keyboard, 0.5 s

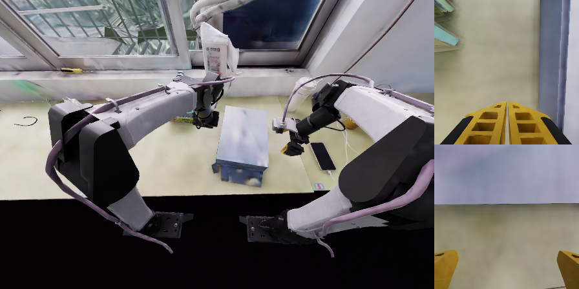R 276 442 261, -33 94 3, 18 3 98, 94. L -41 439 345, 5 95 32, 98 1 -18, 0. Camera 551, 0 88 48, 100 0 0

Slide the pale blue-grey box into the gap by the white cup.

L> f1 s1
